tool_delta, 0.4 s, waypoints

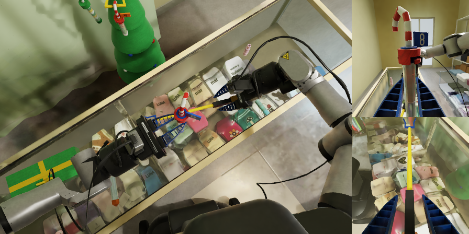R 161 885 288, -72 67 -19, -26 0 97, 45. L 10 645 159, 86 -18 48, 49 0 -87, 22. Camera 910, 0 97 25, 100 0 0

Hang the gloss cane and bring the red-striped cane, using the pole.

R494500509500500500501 L500500500500500500478
